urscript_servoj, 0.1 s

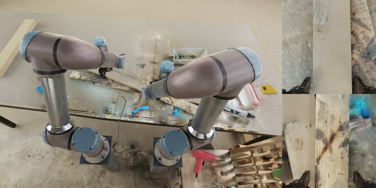R joints -67 -100 -139 -31 90 -42, 395 -186 29, 0 -1 -100, -91 42 -1, 88. L joints 79 -61 109 -138 -91 -76, 580 223 26, -1 0 -100, -91 41 1, 88. Camera -189 -41 976, 53 0 -85, 3 -100 2
servoj([-1.1704, -1.7449, -2.4333, -0.5420, 1.5627, -0.7322]) # right
rq_move(0) # right
servoj([1.3770, -1.0651, 1.9082, -2.4017, -1.5797, -1.3301]) # left
rq_move(0) # left

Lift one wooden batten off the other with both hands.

servoj([-1.1716, -1.7591, -2.4373, -0.5271, 1.5625, -0.7330]) # right
servoj([1.3787, -1.0579, 1.9145, -2.4165, -1.5800, -1.3284]) # left
